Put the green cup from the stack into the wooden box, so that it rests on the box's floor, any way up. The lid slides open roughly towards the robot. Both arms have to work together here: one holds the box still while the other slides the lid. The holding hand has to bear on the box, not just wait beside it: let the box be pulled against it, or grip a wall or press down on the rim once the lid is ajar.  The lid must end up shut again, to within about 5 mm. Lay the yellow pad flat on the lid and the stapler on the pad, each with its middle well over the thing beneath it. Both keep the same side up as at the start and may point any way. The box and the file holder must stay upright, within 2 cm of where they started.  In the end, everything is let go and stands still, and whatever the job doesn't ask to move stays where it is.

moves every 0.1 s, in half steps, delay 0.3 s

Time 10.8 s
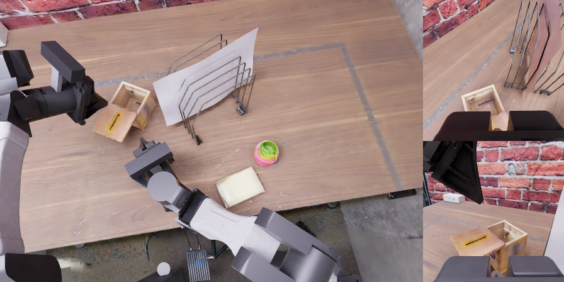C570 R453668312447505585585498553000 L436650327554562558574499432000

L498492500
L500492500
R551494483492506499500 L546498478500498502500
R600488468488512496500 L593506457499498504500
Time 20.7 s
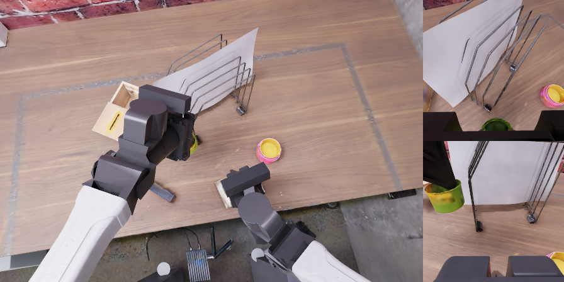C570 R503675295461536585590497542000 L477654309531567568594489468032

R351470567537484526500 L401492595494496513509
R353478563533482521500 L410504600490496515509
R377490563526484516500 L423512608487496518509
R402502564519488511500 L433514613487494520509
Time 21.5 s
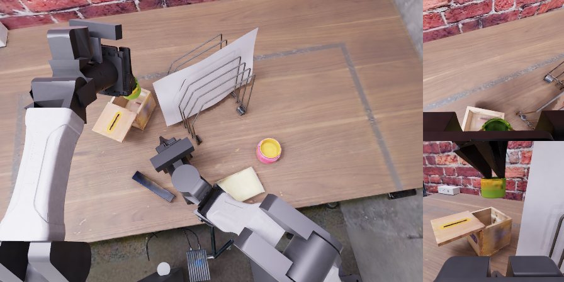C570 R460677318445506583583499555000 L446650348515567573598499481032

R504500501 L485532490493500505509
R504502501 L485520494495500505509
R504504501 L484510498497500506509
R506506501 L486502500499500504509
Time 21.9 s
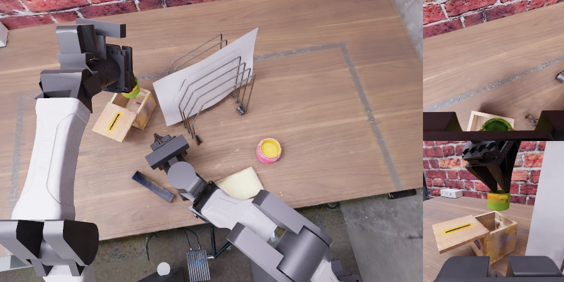C570 R459676318444505583583499556000 L445658346514572568598499481032

R506506499 L486502500499500504509
R506508499 L486502500499500504509
R506510499 L486502500499500504509
R506510499 L486502500499500504509
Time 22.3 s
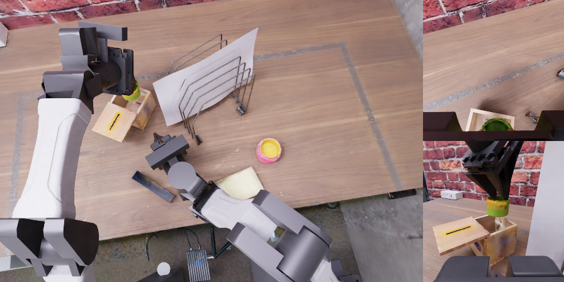C570 R459675318444504583583499556000 L445659346514572568598499481032

R506510499 L488502500499500504509
R506510499 L492502499499500504509
R506512499 L496502497500500502509
R506512499 L500500498500500502509
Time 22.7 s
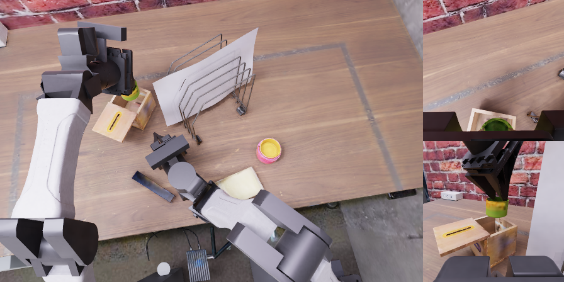C570 R459675318444504583583500556000 L443659346513572568598500481033

R506510499 L500502498500500500509
R506512499 L500500498500500500509
R506510499 L499514496500500500509
R506510499 L495526495500500500509
R506510499 L493542493500500500509
R506510499 L493538495502500500509
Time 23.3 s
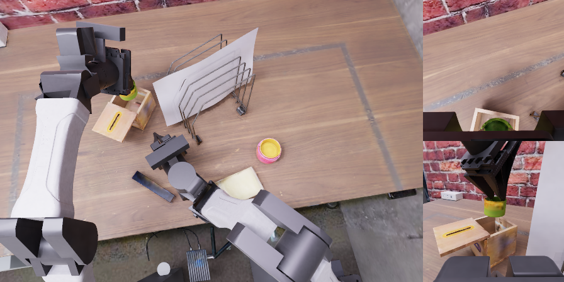C570 R459675318444504583583500556000 L443659346512572568598501481033

R506510499 L496526501508500501509
R506510499 L499512508512500502509
R506510499 L502504512514500502509
R504510499 L504498515514502500509
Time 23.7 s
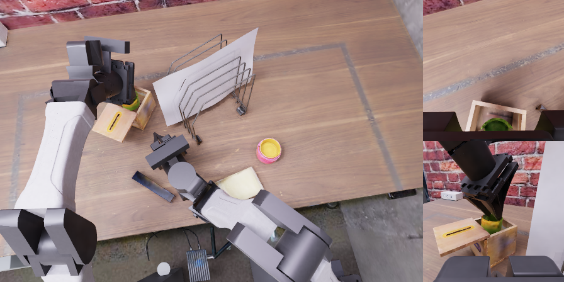C570 R459675318444503583583499556000 L441672344512577563598500482033

R502506500 L506496517512502500509
L506504513510502501509
L505510509506500501500
L505520505
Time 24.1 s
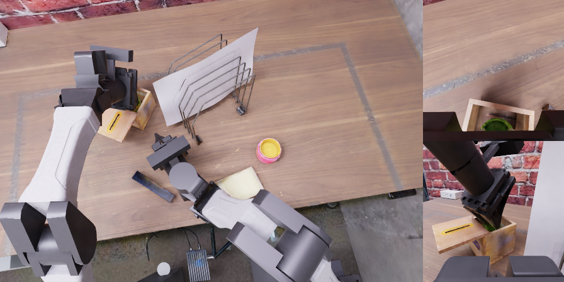C570 R459676318444504583583499556000 L441677345512576564598500482033

L506516501502500500496
L508516499
L507516497
L507512495
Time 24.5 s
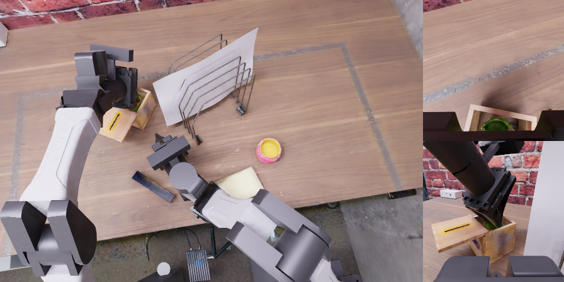C570 R460676318444504583583499556000 L441677347512573567598501482032

L507510497
L507512495
L507512495
L507512495
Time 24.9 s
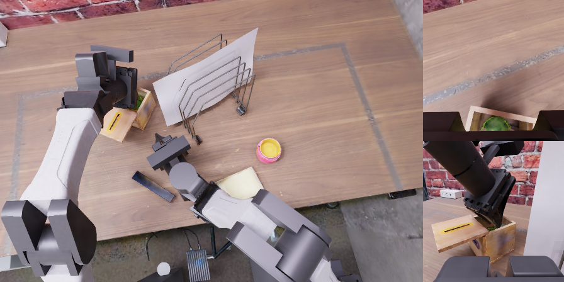C570 R460676318444504583583499556000 L441678347512573567598501482029

L507512493
L507512493
L507512493
L507512493
L507512493
L505510495
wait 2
L500484500500500500471
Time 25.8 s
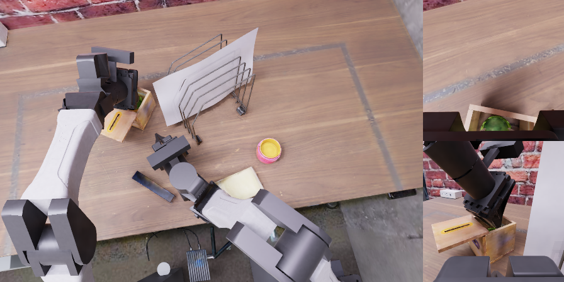C570 R460676318444504583583499556000 L441680346511574567598501482029

L500470498500500500471
L501436496500500500484
L499404496
L499376496504500499500
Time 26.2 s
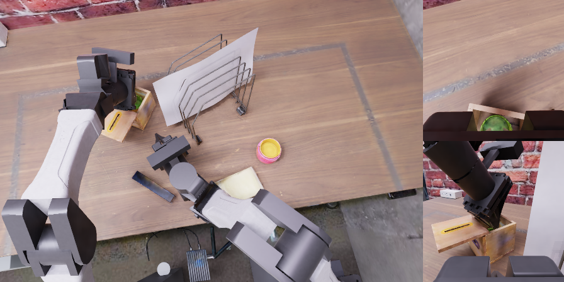C570 R460676318444504583583499556000 L441680346511574566598501482000

L498372490
L489400452502514498500
L480428418500526498500
L468464378499542496500
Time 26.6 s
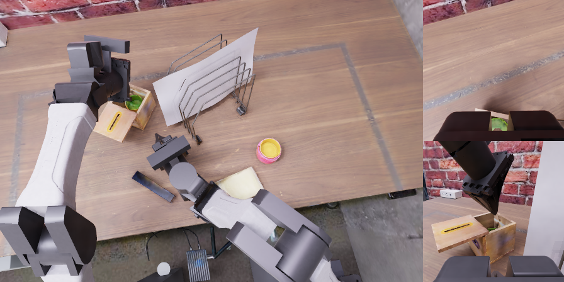C570 R460676318444504583583499556000 L441665348511572569598502482000

L457470370507554495500
L462476389515558494500
L476478418523562495500
L504484470525550496500
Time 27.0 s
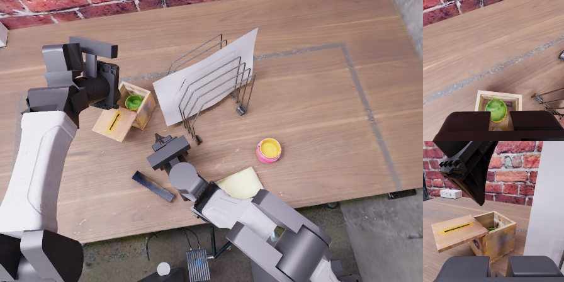C570 R460676318444504583583499556000 L435663331521575563595499469000

L521494505521536497500
L531488523518524499500
L527488524514514498500
L522492517510510498500
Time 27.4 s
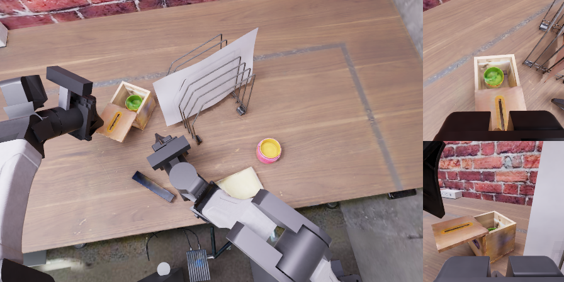C570 R460676318444504583583499556000 L429665321535572560587498452000

L517496509505508497500
L514500504503506496500
L514500502501506496500
L514500502501506496500
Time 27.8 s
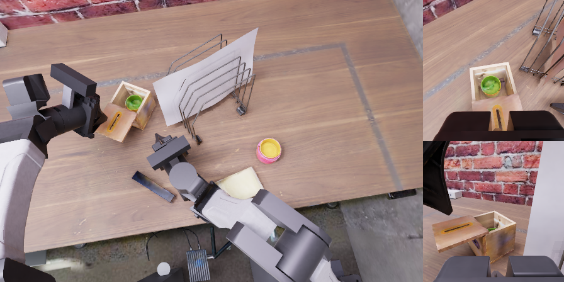C570 R460676318444504583583499556000 L431663323537569563586501448000

L514502502501506496500
L512500502500506498500
L512500502500506498500
L514500502502506498500
L512498502503506496500
L512498502
L514498500
L512500500
R485510518 L522514515
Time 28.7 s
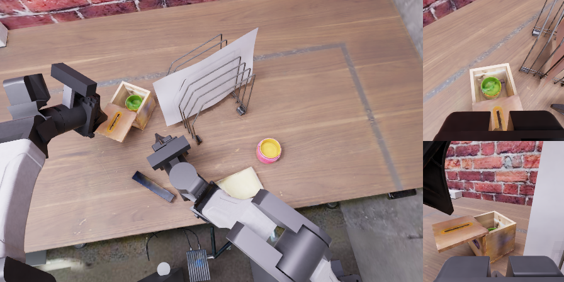C570 R460676318444504583583499556000 L431663324537568563585501448000

R472520536 L532526533
R462532553 L535534539
R464542555 L533532539
R473538543497500495500 L521514533
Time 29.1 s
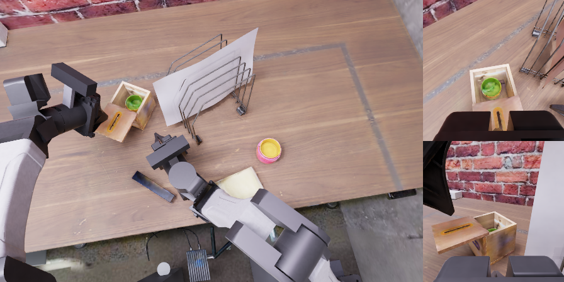C570 R457676321444503583583500556000 L432665325538568563585502447000

R479532529495500493500 L512504530
R487522516497498493500 L510516518
R490516513497498495500 L511526508
R492516513497500495500 L513538496
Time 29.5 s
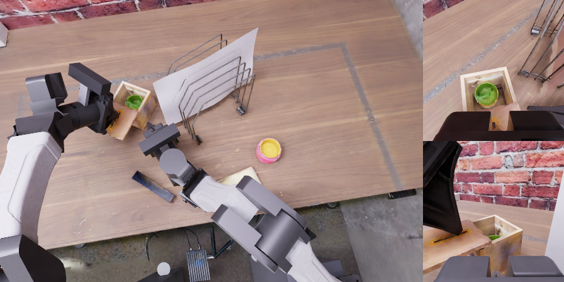C570 R452681329445502583583500555000 L436670329540567562583501445000

R494518513495500493500 L514548486
R495520509495500493500 L515558470490498501500
R495518505495500493500 L516570460484496500500
R496520501495500493500 L521574469478496499500
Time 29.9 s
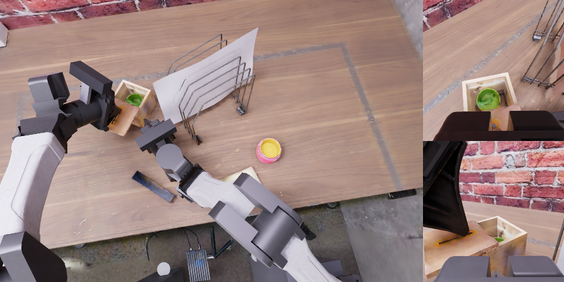C570 R450680332444501583583500556000 L436670332541562567583505445000

R496520499495500493500 L525578479474496498500
R496520497497500493500 L530580490470498498500
R497520495497500495500 L532582501470498498500
R497520495497500495500 L534584503468498497500
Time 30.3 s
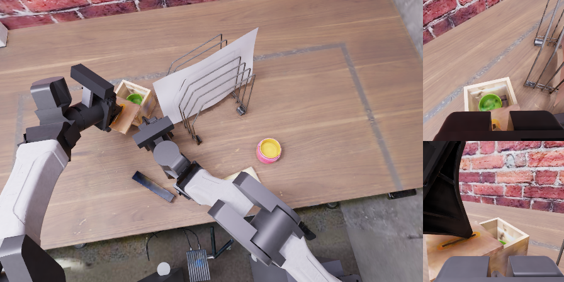C570 R449680333444502583583500556000 L437670334540559570583509445000

R497518495 L533588499466496497500
R497514495 L531588495464496497500
R497512493 L528590490462496496500
R497512493 L525588483462496498500
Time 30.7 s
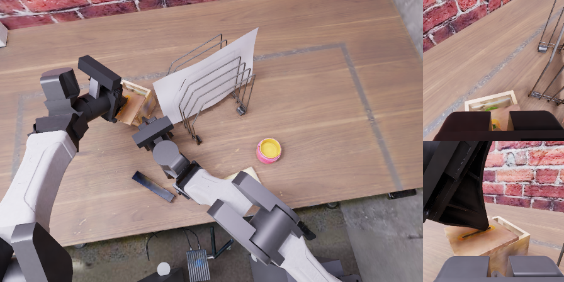C570 R449681333444502583583500556000 L440670342540556572583511445000

R495512493 L523588479462496498500
R495512493 L515564464462496498500
R495512493 L511538451462496498500
R497512493 L507514442464498499500
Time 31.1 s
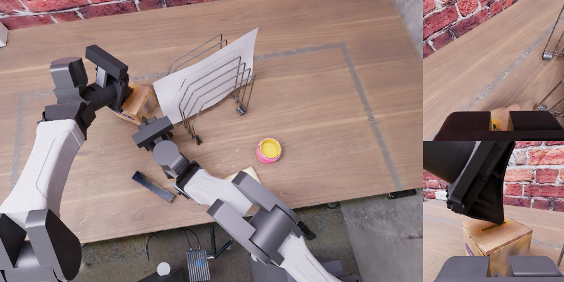C570 R448681333444502583583500556000 L443670347541556572583511445000

R495512493 L505490442466498497500
R504498488 L500462443472498496500
R511484481 L496434447480500497500
R528462460 L479404450490500497500
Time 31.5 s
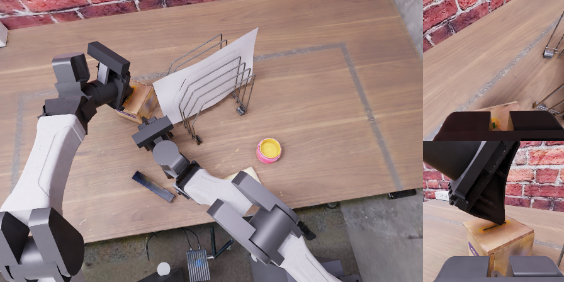C570 R448681333444502583583500556000 L443670346539561569584508446000

R541434441 L467380447
R542406431 L470392457
R534386434507500507500 L480410469
R526408449507502507500 L499436480
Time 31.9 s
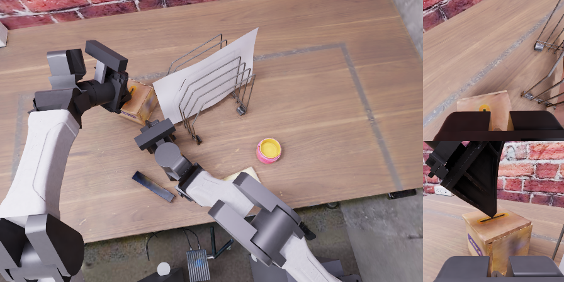C570 R452684330445507583583498556000 L442667340539569561584501446000

R521440465503504505500 L511458483
R517472482 L514464486502506498500
R516486488 L514462490504506499500
R513486492 L513460492504506499500
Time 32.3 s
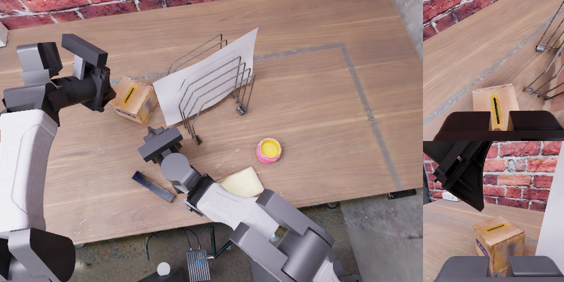C570 R456670320443504582582499557000 L437659337538569562585500448000

R511482492 L513460494506506499500
R509480491 L513458494506504499500
R509482491 L513460496506504499500
R509480491 L513460496506504499500
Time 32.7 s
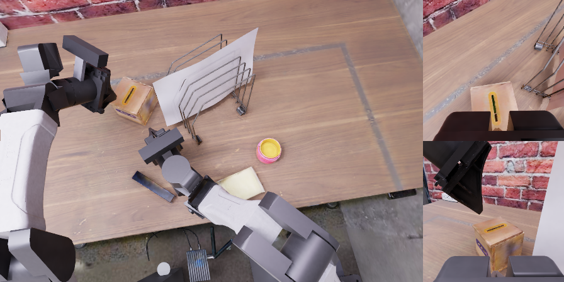C570 R457670320444505582582499557000 L437659336538570561585500448000

R509480491 L513460496506504499500
R509482491 L513460496506504499500
R509480491 L513460496506504499500
R509480491 L513460496506504499500
R509482491 L510466498506504499500
R509480491 L507474497504504499500
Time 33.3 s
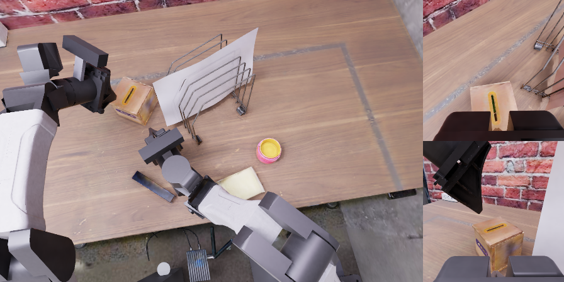C570 R457670320444505582583499556000 L437658336538570561585500447000

R509480491 L502484498
R509480491 L501490496
R509480491 L500494498
R509480491 L500496498
